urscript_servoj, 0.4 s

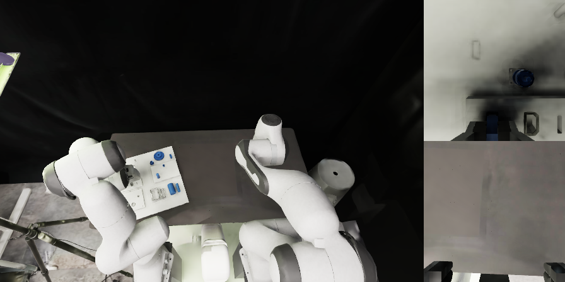R joints 0 -39 0 -159 -1 120 44, 331 -251 311, 1 -1 -100, 2 -100 1, 78. L joints 27 20 0 -152 2 171 54, 367 435 33, -1 0 -100, 28 -96 0, 8. Camera -178 -7 1208, 57 -4 -82, -6 -100 1
servoj([0.0025, -0.6775, -0.0030, -2.7672, -0.0106, 2.0984, 0.7745]) # right
rq_move(0) # right
servoj([0.4787, 0.3438, -0.0078, -2.6453, 0.0332, 2.9848, 0.9416]) # left
rq_move(228) # left

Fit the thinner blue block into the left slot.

servoj([0.4705, 0.3422, -0.0007, -2.6485, 0.0367, 2.9920, 0.9372]) # left
rq_move(185) # left
